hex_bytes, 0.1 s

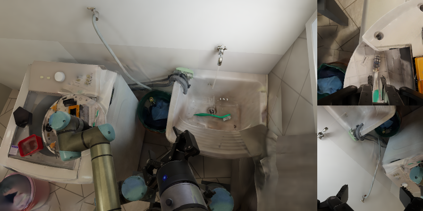R -59 497 91, -26 64 72, -76 32 -56, 88. L -513 959 242, -8 99 10, -99 -9 5, 15. Camera 1413, -13 92 36, 99 14 0

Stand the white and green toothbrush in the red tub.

8008008008008008000007FD7FB807800800800D19
